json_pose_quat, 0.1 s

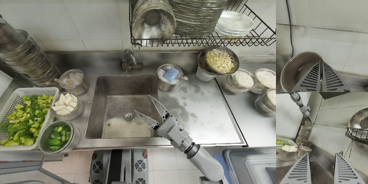R 342 -206 287, 73 69 6, 63 -70 34, 81. L 658 420 496, 89 12 -45, 16 -99 6, 3. Camera 133 -171 755, 51 -2 -86, -2 -100 1
{"right": {"position": [0.342, -0.206, 0.287], "rotation": [0.148, -0.585, -0.359, -0.712], "gripper": 0.081}, "left": {"position": [0.658, 0.420, 0.496], "rotation": [0.017, -0.846, -0.083, -0.526], "gripper": 0.003}}

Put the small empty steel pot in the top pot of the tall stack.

{"right": {"position": [0.344, -0.195, 0.290], "rotation": [0.149, -0.541, -0.385, -0.733], "gripper": 0.075}, "left": {"position": [0.659, 0.426, 0.485], "rotation": [0.012, -0.850, -0.092, -0.519], "gripper": 0.000}}
